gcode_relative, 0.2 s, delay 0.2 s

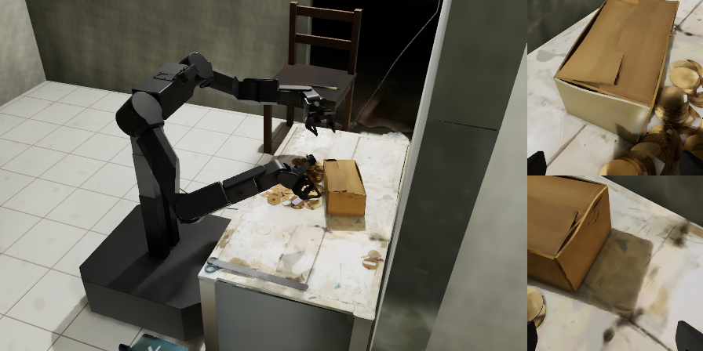R 594 -77 184, 63 49 -60, 61 -79 0, 79. L 533 353 175, 55 -71 -44, -79 -61 -1, 79. Camera 899 -1472 1210, -27 78 -56, 94 33 0

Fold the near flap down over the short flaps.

M2
